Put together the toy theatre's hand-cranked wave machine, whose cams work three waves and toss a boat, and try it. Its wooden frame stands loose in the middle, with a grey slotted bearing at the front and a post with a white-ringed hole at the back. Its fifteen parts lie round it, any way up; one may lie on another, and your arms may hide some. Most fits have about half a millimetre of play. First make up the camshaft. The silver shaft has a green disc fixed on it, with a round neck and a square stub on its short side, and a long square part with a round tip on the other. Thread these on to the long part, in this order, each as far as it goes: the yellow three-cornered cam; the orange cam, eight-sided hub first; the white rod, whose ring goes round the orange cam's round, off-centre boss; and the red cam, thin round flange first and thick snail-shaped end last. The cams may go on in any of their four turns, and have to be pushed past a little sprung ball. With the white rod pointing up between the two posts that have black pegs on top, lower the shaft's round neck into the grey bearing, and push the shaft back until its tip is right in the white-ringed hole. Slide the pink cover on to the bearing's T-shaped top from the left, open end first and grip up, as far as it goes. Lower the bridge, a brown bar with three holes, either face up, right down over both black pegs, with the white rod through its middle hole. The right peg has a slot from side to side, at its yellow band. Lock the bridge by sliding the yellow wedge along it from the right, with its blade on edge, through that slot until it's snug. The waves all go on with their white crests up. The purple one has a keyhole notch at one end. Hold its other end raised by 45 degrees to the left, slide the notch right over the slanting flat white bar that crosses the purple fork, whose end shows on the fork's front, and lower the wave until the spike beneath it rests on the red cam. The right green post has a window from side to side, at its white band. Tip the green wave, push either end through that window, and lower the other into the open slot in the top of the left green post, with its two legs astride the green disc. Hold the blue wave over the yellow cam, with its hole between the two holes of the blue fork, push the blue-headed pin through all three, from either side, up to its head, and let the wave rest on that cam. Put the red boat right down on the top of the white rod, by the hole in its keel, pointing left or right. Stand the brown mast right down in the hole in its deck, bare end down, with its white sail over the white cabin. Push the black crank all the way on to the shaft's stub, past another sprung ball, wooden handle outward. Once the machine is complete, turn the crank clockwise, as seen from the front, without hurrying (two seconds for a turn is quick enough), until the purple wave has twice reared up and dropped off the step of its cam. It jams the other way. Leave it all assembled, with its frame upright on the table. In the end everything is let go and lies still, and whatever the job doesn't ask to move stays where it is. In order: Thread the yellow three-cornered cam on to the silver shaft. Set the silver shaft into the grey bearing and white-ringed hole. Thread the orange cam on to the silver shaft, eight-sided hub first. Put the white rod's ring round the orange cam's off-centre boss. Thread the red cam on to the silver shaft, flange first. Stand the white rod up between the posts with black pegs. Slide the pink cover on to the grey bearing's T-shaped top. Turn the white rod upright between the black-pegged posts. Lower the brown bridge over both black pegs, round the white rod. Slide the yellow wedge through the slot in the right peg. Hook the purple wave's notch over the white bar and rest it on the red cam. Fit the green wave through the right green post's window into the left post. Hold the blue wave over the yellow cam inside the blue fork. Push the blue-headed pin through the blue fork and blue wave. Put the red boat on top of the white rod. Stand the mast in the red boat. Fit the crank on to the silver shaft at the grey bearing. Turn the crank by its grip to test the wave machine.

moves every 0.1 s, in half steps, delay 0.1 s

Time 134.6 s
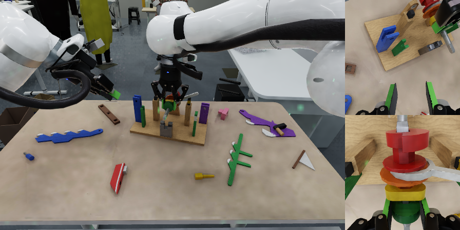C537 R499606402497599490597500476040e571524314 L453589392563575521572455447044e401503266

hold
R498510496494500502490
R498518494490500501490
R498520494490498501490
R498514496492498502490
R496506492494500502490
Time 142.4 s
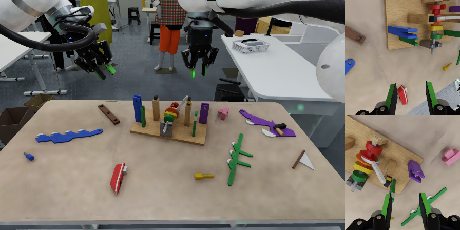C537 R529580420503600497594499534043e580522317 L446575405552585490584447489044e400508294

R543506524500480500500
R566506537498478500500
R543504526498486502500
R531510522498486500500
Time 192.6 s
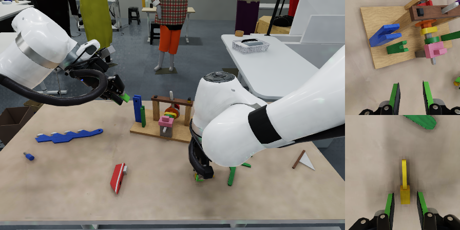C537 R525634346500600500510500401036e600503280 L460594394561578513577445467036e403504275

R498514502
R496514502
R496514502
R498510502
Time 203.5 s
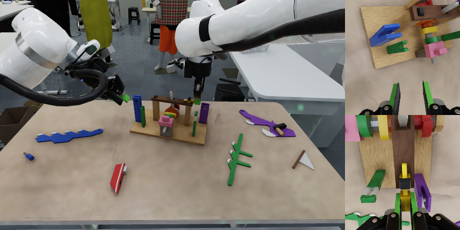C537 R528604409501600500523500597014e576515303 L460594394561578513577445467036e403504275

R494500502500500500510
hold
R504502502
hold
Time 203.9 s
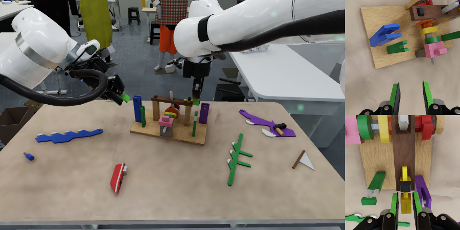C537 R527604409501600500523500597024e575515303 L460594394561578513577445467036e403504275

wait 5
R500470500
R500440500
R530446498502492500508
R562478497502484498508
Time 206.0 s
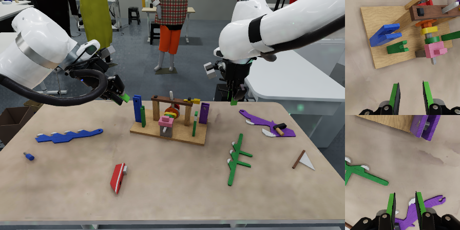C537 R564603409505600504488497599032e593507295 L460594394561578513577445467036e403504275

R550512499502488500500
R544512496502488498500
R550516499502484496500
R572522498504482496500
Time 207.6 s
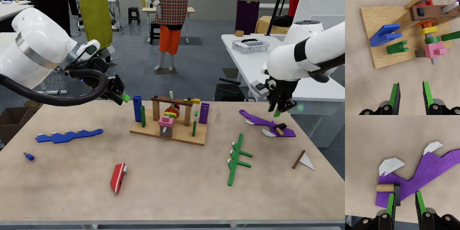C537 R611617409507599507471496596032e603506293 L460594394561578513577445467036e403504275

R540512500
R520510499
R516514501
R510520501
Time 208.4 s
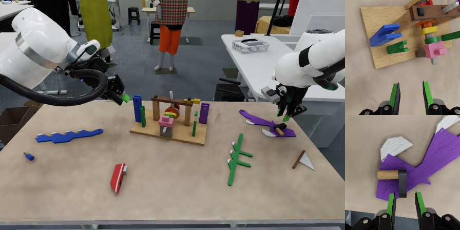C537 R619622409507600507471496596032e602507296 L460594394561578513577445467036e403504275

R504514500
R502512500
R502506500
hold
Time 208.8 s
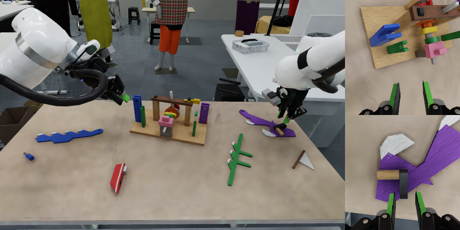C537 R621624409507600507471496596032e601507297 L460594394561578513577445467036e403504275

hold
hold
hold
hold
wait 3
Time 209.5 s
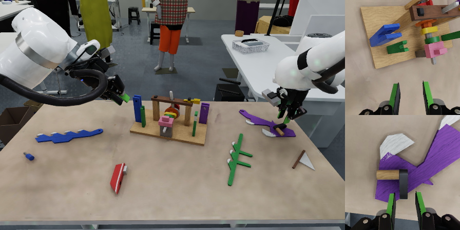C537 R621624409507599507471495596032e601508298 L460594394561578513577445467036e403504275

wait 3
R502518500498502502500
R504532500496504504500
R506534502496504502500
R504524506
R500516504
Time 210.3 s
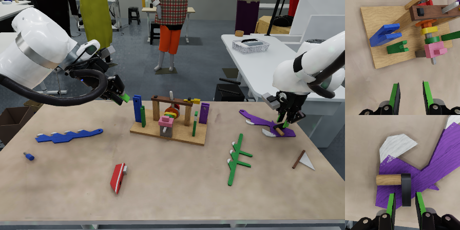C537 R621630408506600505473497596032e599509301 L460594394561578513577445467036e403504275

R502518502
R502520504
R500516504
R502512502500502500500
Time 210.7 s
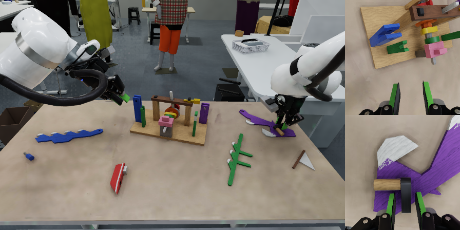C537 R621633409506600505473497596032e598510303 L460594394561578513577445467036e403504275

R502512502
R502512502
R500510504
R500504502
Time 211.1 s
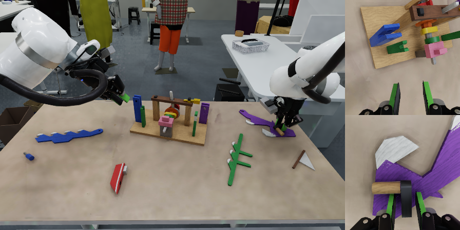C537 R622635409506600505474497597032e598510304 L460594394561578513577445467036e403504275

R500500502500500500468
R502500502500500500468
R500500502500500500471
R500500502500500500481
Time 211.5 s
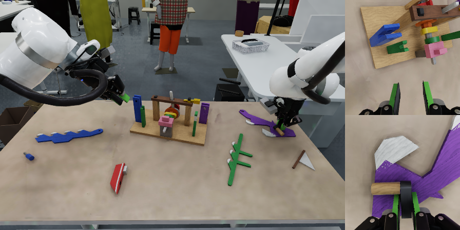C537 R622635409505600505474497597017e597510304 L460594394561578513577445467036e403504275

R500500502500500500486
R502500500500500500486
R502500500500500500486
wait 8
R500478500
R500456500
R485446475
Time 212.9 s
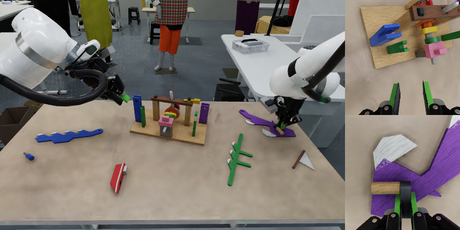C537 R622633410505600505474496596015e598510303 L460594394561578513577445467036e403504275

R472456451
R474480457
R476494457
R472502451
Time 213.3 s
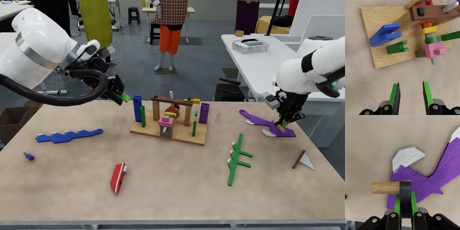C537 R617625403505600505474496597015e604506292 L460594394561578513577445467036e403504275

R463504440
R465500442
R469502442
R467502446
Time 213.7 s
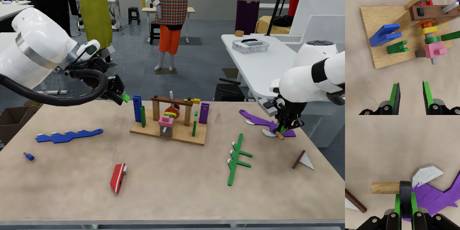C537 R609627390505600504474497597015e610504283 L460594394561578513577445467036e403504275

R470506450
R478510459
R478512463
R483506471
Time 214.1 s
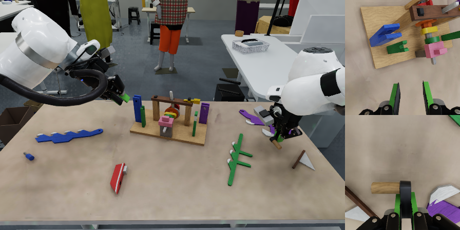C537 R603629381505600504474497597015e614504277 L460594394561578513577445467036e403504275

R493502482
R498508492
R498516498
R500518500
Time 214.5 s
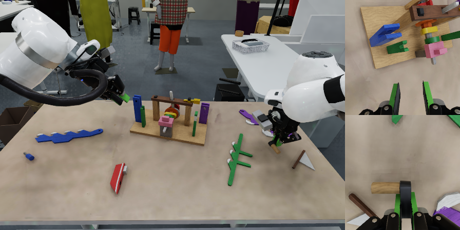C537 R602630379505600505474497597014e614504275 L460594394561578513577445467036e403504275

R500516502
R500514500
R500514500
R498514500
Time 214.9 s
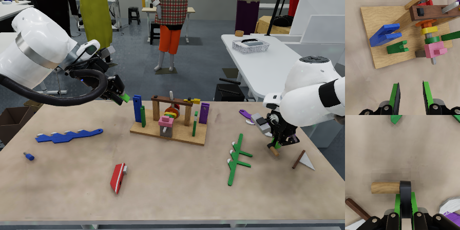C537 R603633379505600505474497597015e613504277 L460594394561578513577445467036e403504275

R498508500
hold
hold
hold
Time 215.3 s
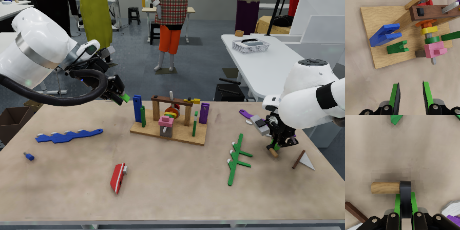C537 R602634379505600505474497597014e612504278 L460594394561578513577445467036e403504275

R500504500
R500508500
R500512500
R500514500
R500508500
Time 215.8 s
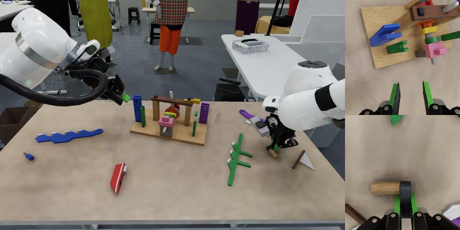C537 R602636379505600505474497597015e612504279 L460594394561578513577445467036e403504275

hold
hold
hold
R498502500500498500515
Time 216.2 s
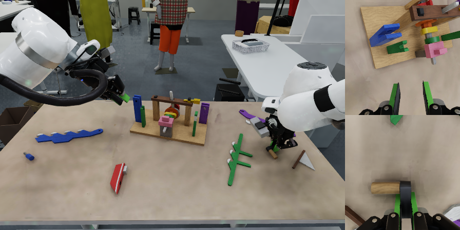C537 R602636379505600505474496597015e611504280 L460594394561578513577445467036e403504275

R498502500500498500515
R500502500500500500515
R500502500500500500514
hold
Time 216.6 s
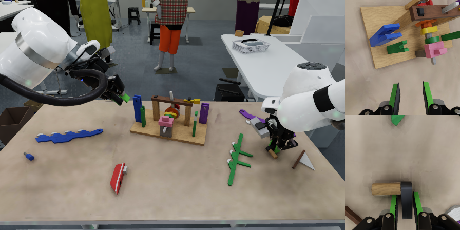C537 R602637379505600505474496596027e611504280 L460594394561578513577445467036e403504275

hold
hold
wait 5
R498470498 L508476498502500498488
R498442496 L516452497502500494488
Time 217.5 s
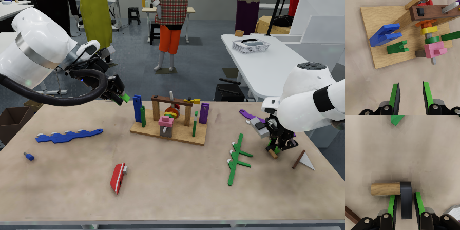C537 R602636379505600505473496596030e612504279 L460594394561578513577445467034e403504275

R493424514500514502500 L524422495504502492492
R492434532500526504500 L528414495504502492500
R489470552498528502540 L526418497504502492500
R487492553498526502540 L524430497502502492500
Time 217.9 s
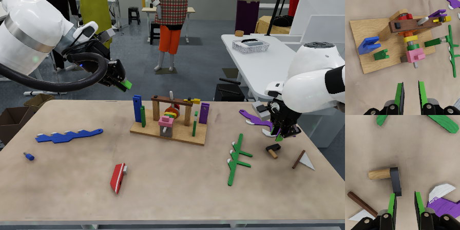C537 R601622385504600505488495599032e613504276 L466576393566573515573442463024e403504269

R491502550498526502540 L518442499502500494500
R489498550500526504540 L520438499502500494500
R491498550500526504537 L522434497504500494500
R491502550498526502527 L520438495504502494500
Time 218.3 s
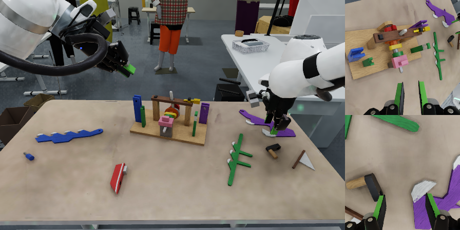C537 R599623394503600504505496600065e607504285 L469564393569570517570440462024e403504267

R491502550498526502518 L520440497502502494500
R489498552498526504509 L520436499502502494500
R492498548498524504500 L520436499502500494500
R493500550498526502500 L520438497502500494500
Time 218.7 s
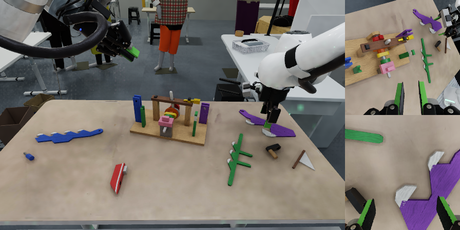C537 R598623405502600503526497597088e599507296 L474549393573566518567438459024e403504265

R491502552498528502500 L522438497504502494500
R489500550498526502500 L520438499504502494500
R492500548498524502500 L518440499502500494500
R492500544498522502500 L516448499502500494500
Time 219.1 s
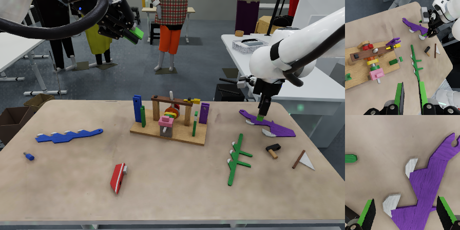C537 R596623416501600502544498590088e594511304 L478536392576562519564436457024e403504264

R494500536498518504500 L516456499
R494500530498516502500 L512466499500500496500
R497498518498510502500 L508480500
R495508512498506500500 L506484502
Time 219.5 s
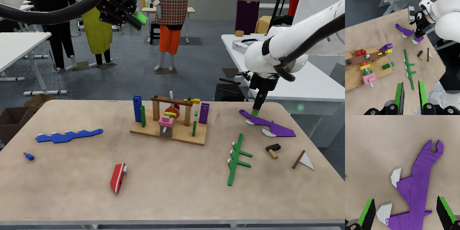C537 R595623422501600501553499585088e591514310 L481528392578560520562435456024e403504264

R497516510500506502500 L506484502502500498500
R497518510 L508482502
R497512510500504502500 L506488500
R498510508500504500500 L506488500
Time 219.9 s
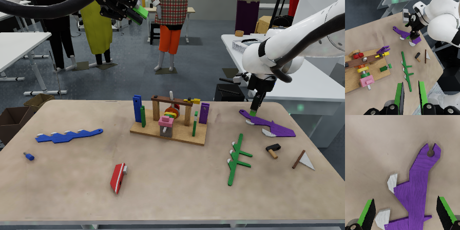C537 R595626423500600500556500583088e590516313 L482525392578559520561435455024e403504264

R498512506500506500500 L504486502
R498514506 L504488502500500498500
R498508506 L502494502
R498502504
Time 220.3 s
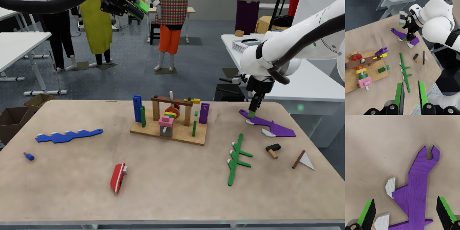C537 R595628424501600500558499581088e589517314 L483523392579558520560434455024e403504264

hold
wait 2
R500518500500502502500
R500532500
R502534502
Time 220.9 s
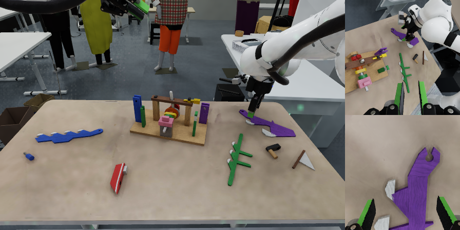C537 R595630424500600500559500581088e589517315 L483523392579558520560434455024e403504264

R500526504
R498518502
R500518500
R500520500
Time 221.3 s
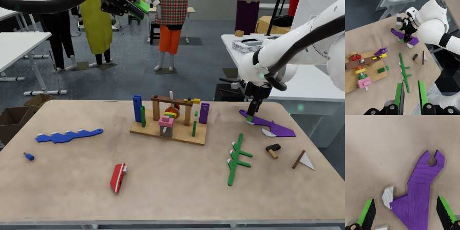C537 R595635425500600500559500581088e588519317 L483523392579558520560434455024e403504264

R500516502
R500512502
R500512502
R500512500
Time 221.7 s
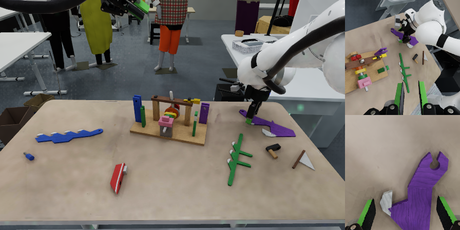C537 R595638425500600500559500581088e587520318 L483523392579558520560434455024e403504264

R500510500
R500504500
R498500502500500500460
R500500500498500500460
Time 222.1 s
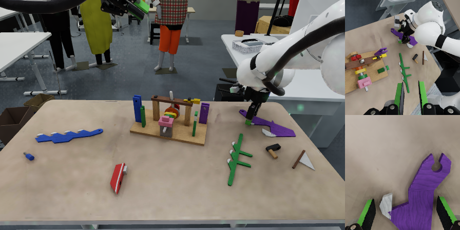C537 R595639425500600500559500581086e587521319 L483523392579558520560434455024e403504264

R500500500498500500460
R500500502500500500460
R500502500500500500460
R500502500500500500460
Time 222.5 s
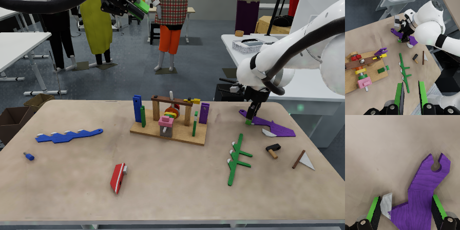C537 R595639425500600500559501581072e587521319 L483523392579558520560434455024e403504264

R500500500500500500460
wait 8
R500472500 L528502501
R500442498 L554506503
R490426493502516504490 L570518508
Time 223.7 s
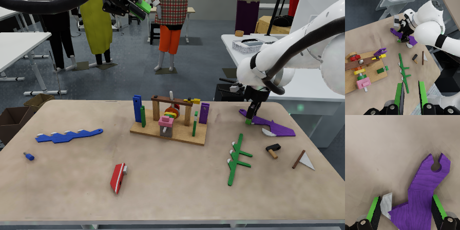C537 R594637425499600500559500581072e588520318 L486523392579558520560434455024e404504265

R481436487506532508490 L558526511502500502500
R471458484505536510490 L528516507
R465462482505536510490 L508502502
R463456482505536512490 L494496500
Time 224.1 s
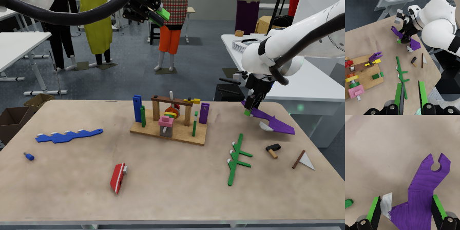C537 R590625423494600504575502566072e591515311 L496527393578559521561435454024e405504269

R463456482505536512490 L496500498
R465460480505536514490
R465460482503536514490
R463460480503536514490
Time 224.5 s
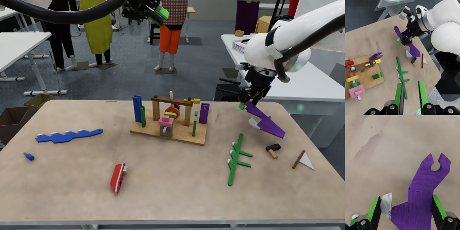C537 R582616420486598510590509544072e594510303 L495526393578559521561435454024e405504269

R463460482501536514490
R463460482501536514490
R463460482501534516490
R463458482501534516490
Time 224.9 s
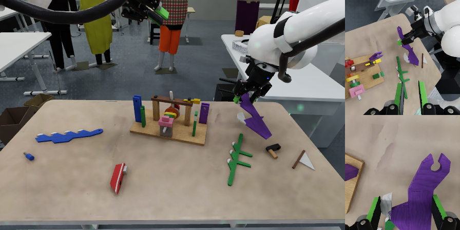C537 R575608417479596515597518518072e598507295 L495526393578559521561435454024e405504269

R463460480499534516490
R463460482499534516490
R461460482499534518490
R463462482497534520490
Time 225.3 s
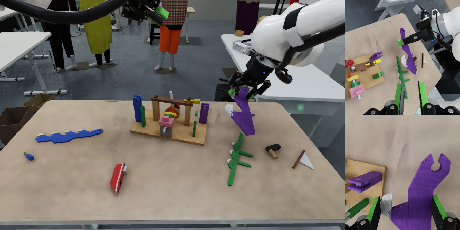C537 R566599413471593522594532490072e603505287 L495526393578559521561435454024e405504269

R463462480495534520490
R463460482495534520490
R461458482497532520490
R463460482495532520490
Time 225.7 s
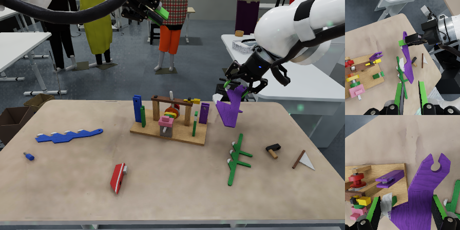C537 R559592410465590526585543469072e606504282 L495526393578559521561435454024e405504269

R463460480495532520490
R463460480493532520490
R463460480493532522490
R465460482493530524490
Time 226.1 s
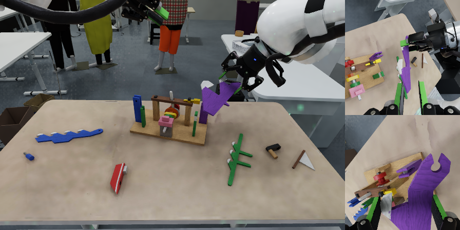C537 R551582407458585532565553445072e610503275 L495526393578559521561435454024e405504269

R465460484493530524490
R465460482491530524490
R463460480491530522490
R463460480491528524490
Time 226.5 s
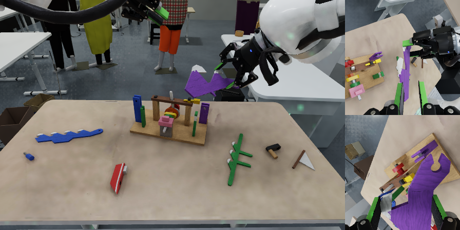C537 R544575404452580536544558431072e612503271 L495526393578559521561435454024e405504269

R463460480491528524490
R465460482489528525490
R465460482489526525490
R481476489493514514490
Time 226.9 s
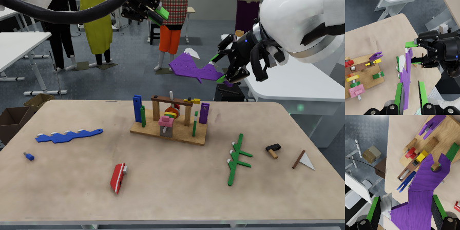C537 R536567401446574540518557420072e613503267 L495526393578559521561435454024e405504269

R484480491495512512490
R480478491491516516490
R475472487493516518490
R487484489495510510490
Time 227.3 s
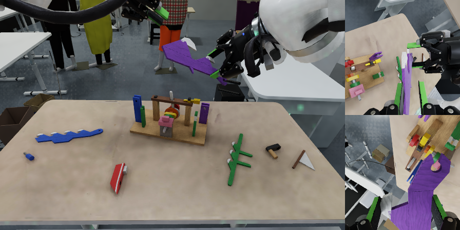C537 R531562398442570543501553415072e614504264 L495526393578559521561435454024e405504269

R492488494498508508490
R490486493496508508490
R488484491496506508490
R490486491496506508490
